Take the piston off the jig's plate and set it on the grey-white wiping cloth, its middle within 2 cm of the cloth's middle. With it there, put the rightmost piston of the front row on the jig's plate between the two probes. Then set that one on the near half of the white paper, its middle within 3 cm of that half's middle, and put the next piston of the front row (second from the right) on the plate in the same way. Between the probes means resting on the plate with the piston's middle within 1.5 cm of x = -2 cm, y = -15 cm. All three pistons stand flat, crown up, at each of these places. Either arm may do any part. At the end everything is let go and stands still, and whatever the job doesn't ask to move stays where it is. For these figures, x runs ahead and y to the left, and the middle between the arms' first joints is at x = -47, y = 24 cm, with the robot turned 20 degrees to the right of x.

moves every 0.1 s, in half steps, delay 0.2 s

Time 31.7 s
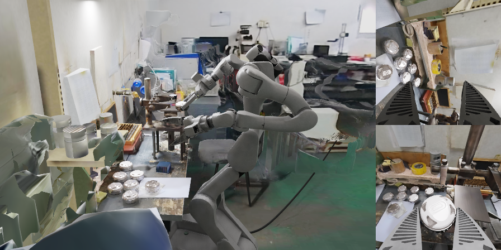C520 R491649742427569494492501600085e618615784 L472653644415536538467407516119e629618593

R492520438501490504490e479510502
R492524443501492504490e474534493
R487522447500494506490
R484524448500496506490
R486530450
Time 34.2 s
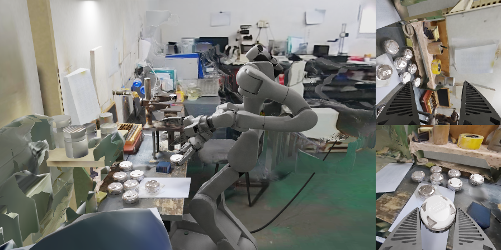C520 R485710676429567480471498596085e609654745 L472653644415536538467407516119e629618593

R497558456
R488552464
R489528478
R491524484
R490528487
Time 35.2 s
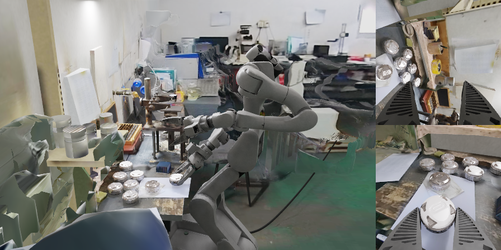C520 R484730664430568476468500595085e608657737 L472653644415536538467407516119e629618593

R510520487
R510516487
R509514490
R509512490
R509512490
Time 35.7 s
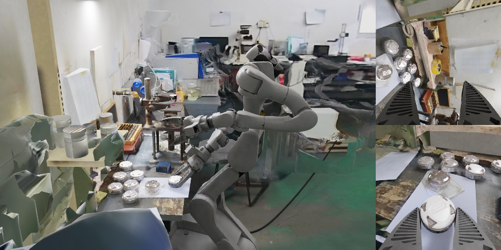C520 R483734664430568477468500595085e607657735 L472653644415536538467407516119e629618593

R508512488
R509510490
R509506490
R508502493
R508502493
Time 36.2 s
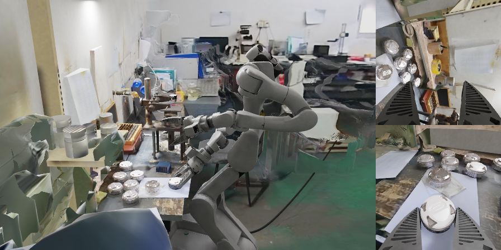C520 R483736663430568477468500595085e607657734 L472653644415536538467407516119e629618593

R508502493
R508502493
R509502494
R507502495
R505502496
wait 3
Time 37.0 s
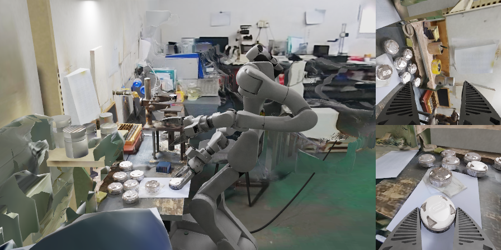C520 R484736663430568476468500595085e608658734 L472653644415536538467407516119e629618593

hold
R500500500500500500528
R500500500500500500528
R500500500500500500525
R500500500502500499506
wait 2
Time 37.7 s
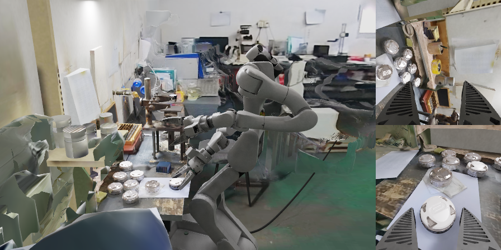C520 R484736662430567476468501595111e608658734 L472653644415536538467407516119e629618593

R501502504
hold
R503486501
R503470501
R503444503
R499424509
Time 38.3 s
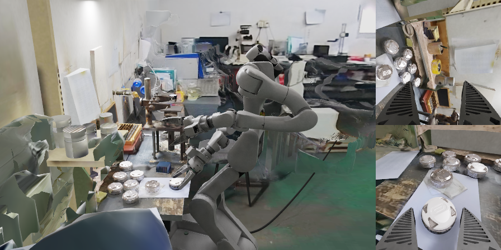C520 R484734662430568476468500595111e608658734 L472653644415536538467407516119e629618593

R481434518500502500500
R462452528
R445474535501504502500
R427482538501506504500e462502492
R423494540499506503500
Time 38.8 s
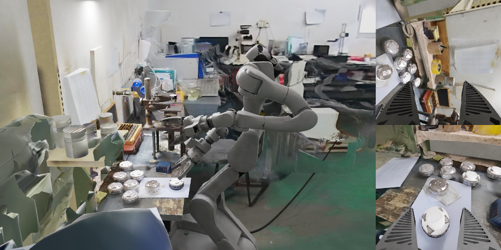C520 R480721666431568478470500595111e605657735 L472653644415536538467407516119e629618593

R422498538499506503500
R421498540501506504500
R421492538501506504500
R420492541500506504500
R419492539499506503500
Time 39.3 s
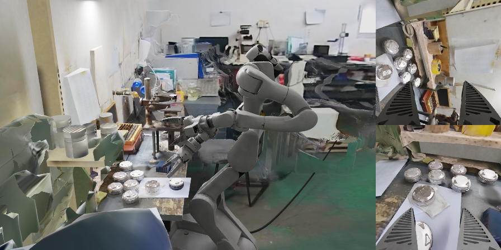C520 R466724674430569481474500597111e596657733 L472653644415536538467407516119e629618593

R420492541499506503500
R421488538500504504500
R442486528
R448484525500504504500
R448486525
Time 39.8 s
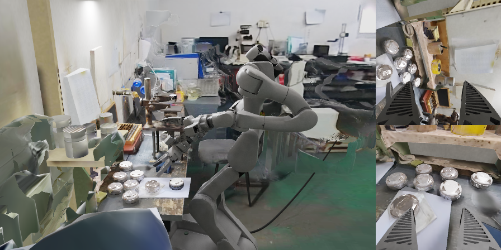C520 R453726681430569483477501597111e587656733 L472653644415536538467407516119e629618593

R448484525
R460482518
R464482517501504504500
R464484517
R463484519
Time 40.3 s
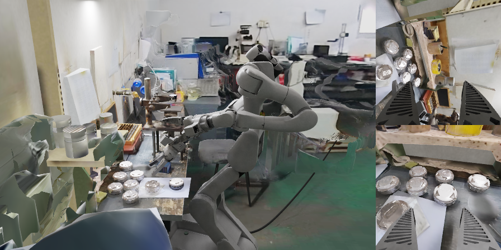C520 R447727684430569484479501598111e582655732 L472653644415536538467407516119e629618593

R464482519
R467480515
R469482515
R471482514
R469482515
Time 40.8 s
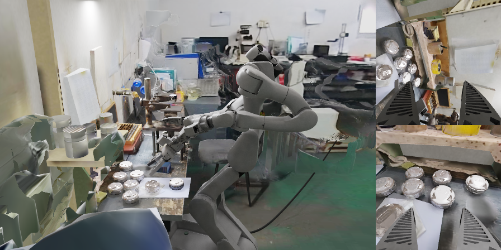C520 R444727686430569485479501598111e580655731 L472653644415536538467407516119e629618593

R469482515500502504500
R473480513e491498495
R478480509
R488490503
R494496502
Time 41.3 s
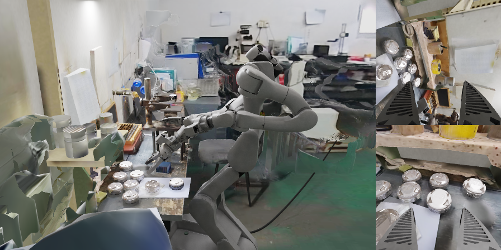C520 R440726688428568486480500598111e578654731 L472653644415536538467407516119e629618593

R495496504
R495496504
R495496504
R496496501
R496496501
R496496501
R496498501
hold
R498496501
R498496501
R498496501
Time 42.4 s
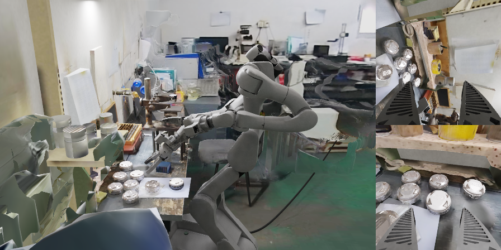C520 R439725688428568485480500598111e577654730 L472653644415536538467407516119e629618593

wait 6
R491510499
R480518497
R467528492
R462530487
R474518489
R476514488
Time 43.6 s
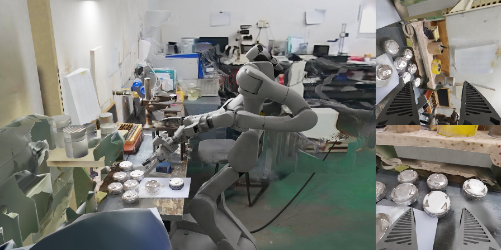C520 R435730689428568486481500598111e574653728 L472653644415536538467407516119e629618593

R476518488
R477516490
R481512490
R485510491
R487508490
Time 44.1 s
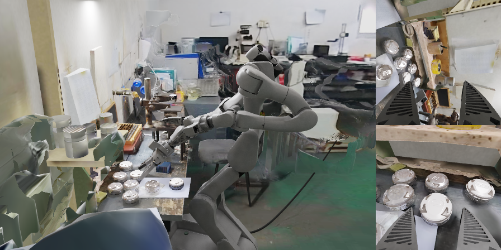C520 R429735688428568486481500598111e568651724 L472653644415536538467407516119e629618593

R490508491
R493504492
R493504492
R493506492
R493506492
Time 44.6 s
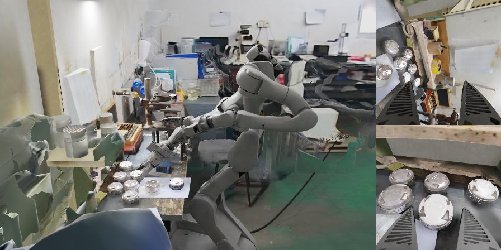C520 R427737688428568486481500598111e565649721 L472653644415536538467407516119e629618593

R494504491
R497502493
R499500492
R500500494
R500500494
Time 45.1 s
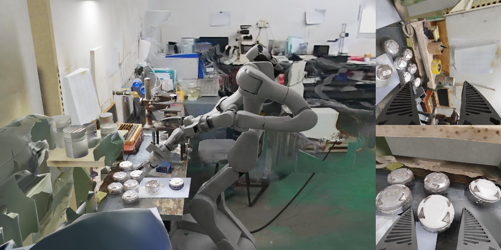C520 R426738687428568486481500598111e563649720 L472653644415536538467407516119e629618593

R500500494
R500500496
hold
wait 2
R500500500500502500460
R500500500500502500460
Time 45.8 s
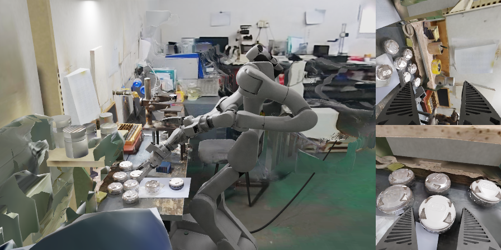C520 R425738686428568486481500598111e563648720 L472653644415536538467407516119e629618593

R501502502500500500460
R501502502500500500460
R501502502500500500460
R503502501500500500460
hold
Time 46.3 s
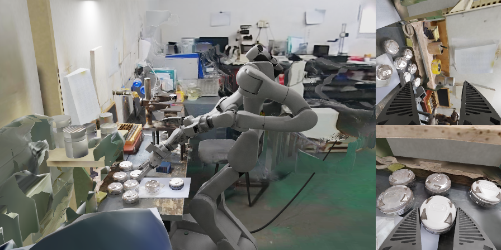C520 R425737686428568486481500598087e563648720 L472653644415536538467407516119e629618593

hold
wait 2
R508486499
R514472498
R534454499
R553442502
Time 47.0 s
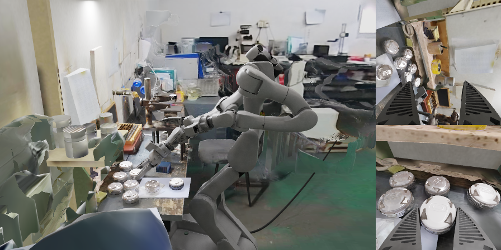C520 R425733687427567486480499598087e566650723 L472653644415536538467407516119e629618593

R570436513
R584438522
R593446532499502496490
R598450534
R600452535
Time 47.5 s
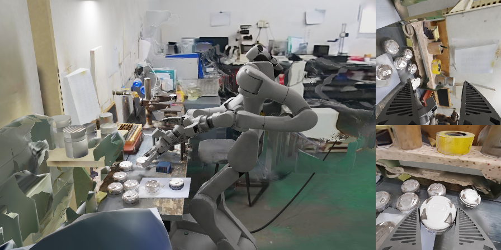C520 R437715690427566486481500598087e576653732 L472653644415536538467407516119e629618593

R599452536
R599454536501500497490e575506520
R598454534e573504516
R600454529
R597450532500502496490
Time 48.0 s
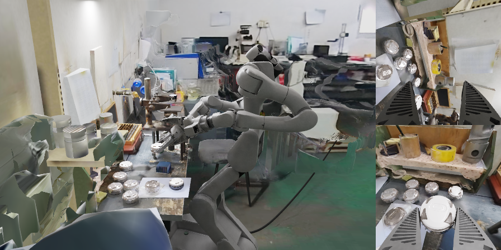C520 R460697702426566487482500598087e595655742 L472653644415536538467407516119e629618593

R590446537
R588444536e548480545
R577438542e537474559
R565432554501504497490
R553428556
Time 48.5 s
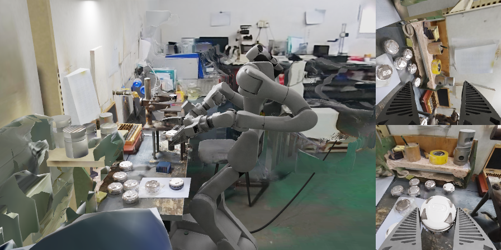C520 R479679712427567487484501599087e606652750 L472653644415536538467407516119e629618593

R542426552501504497490e508448585
R527420560e513408628
R508406579505506502490e507394624
R501412582506508504490
R500424575503506503490
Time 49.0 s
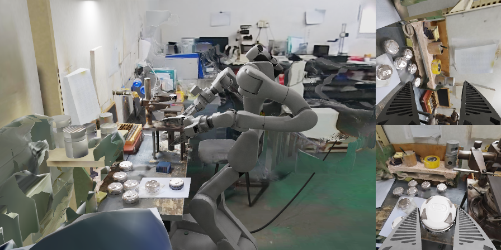C520 R489659727428569490488502599087e609639769 L472653644415536538467407516119e629618593

R500444569500508500490e524426549
R501464566500510500490e532428541
R506484564501512497490
R508498563499514496490
R505500565499514496490
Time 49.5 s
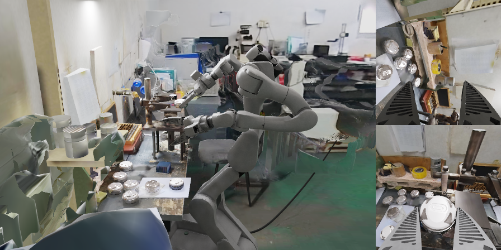C520 R488644743425566496494499600087e612622782 L472653644415536538467407516119e629618593

R505506567499514496490e532464509
R499508567499516496490e533458513
R496518566498516494490
R480526553499510496490
R464532540499506498490
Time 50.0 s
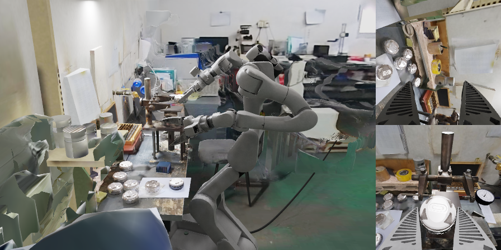C520 R487642762426567507509500600087e616616784 L472653644415536538467407516119e629618593

R470512523
R467498515
R464510506
R464506506
R474488510
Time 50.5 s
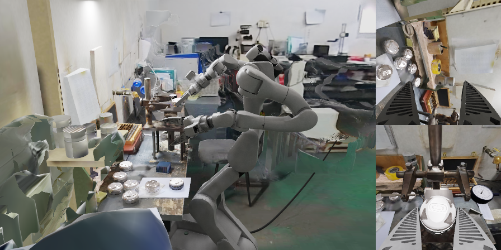C520 R482651767428569508511500599087e615615785 L472653644415536538467407516119e629618593

R478488509e481524495
R478498505e477532492
R479498502
R481492506
R485494506
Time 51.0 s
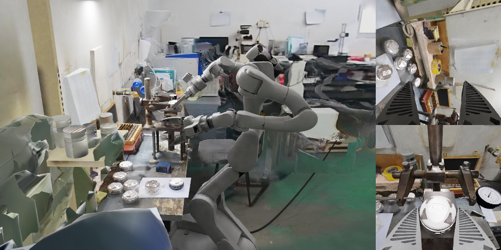C520 R477654767428569508511500599087e611617785 L472653644415536538467407516119e629618593

R485494506e487516494
R486496503e487518494
R487498501
R488498503
R491498504
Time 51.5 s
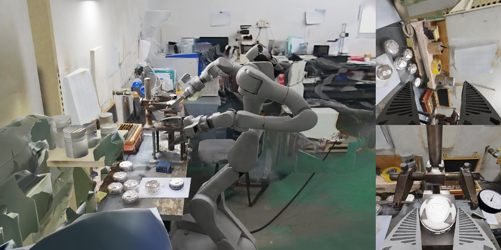C520 R474654768427568508511500599087e608619784 L472653644415536538467407516119e629618593

R495498504
R499496503
hold
hold
R498498501500500500521
R498498501500500500521
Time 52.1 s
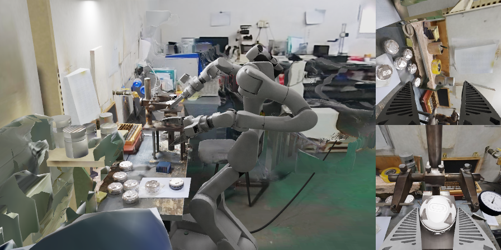C520 R473655768427568508511500599087e607620784 L472653644415536538467407516119e629618593

R498498501500500500519
hold
hold
hold
hold
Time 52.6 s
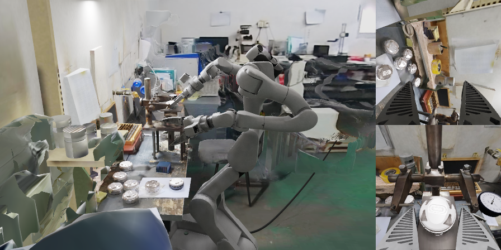C520 R473654768427568508511500599105e608619784 L472653644415536538467407516119e629618593

R512490497
R525478497
R547470494
R568472488
R576476485
R578480484498498494500
R559488487
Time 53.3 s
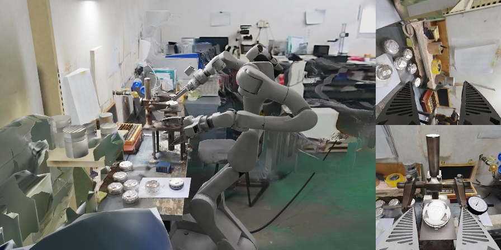C520 R482640768425566509512500599105e613615785 L472653644415536538467407516119e629618593

R545502488e539476500
R525508492e531472503
R514526488500500494500
R507518491
R506514493
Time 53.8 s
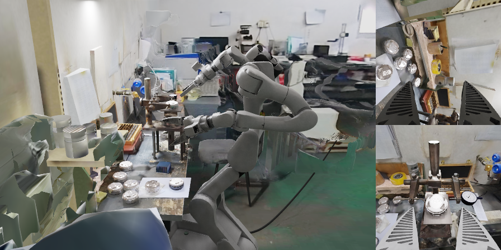C520 R490636767426566509512500599105e619613784 L472653644415536538467407516119e629618593

R505512496
R505512496
R503508497
R501506497
hold
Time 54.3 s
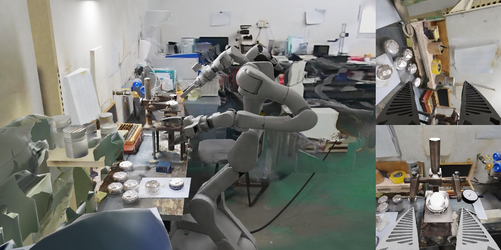C520 R491637766427567509512500599105e619613784 L472653644415536538467407516119e629618593

hold
hold
hold
hold
hold
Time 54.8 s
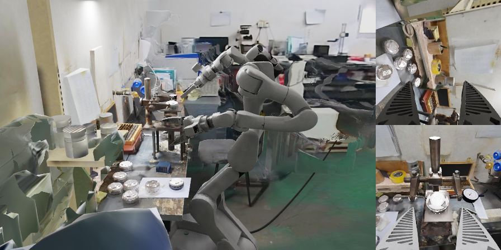C520 R491637766427567509512500599105e619613784 L472653644415536538467407516119e629618593

hold
hold
hold
hold
hold
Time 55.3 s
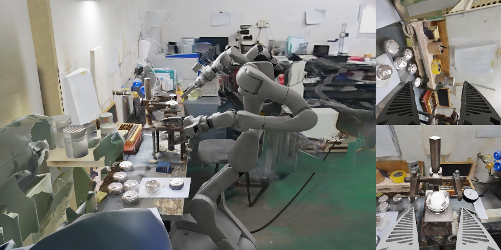C520 R491637766427567509512500599105e619613784 L472653644415536538467407516119e629618593

hold
hold
hold
hold
hold
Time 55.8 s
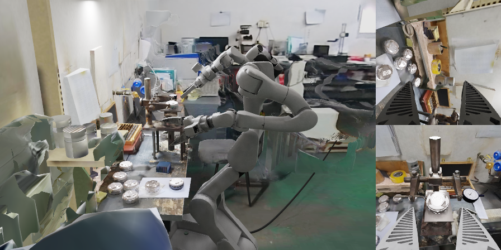C520 R491637766427567509512500599105e619613784 L472653644415536538467407516119e629618593

done
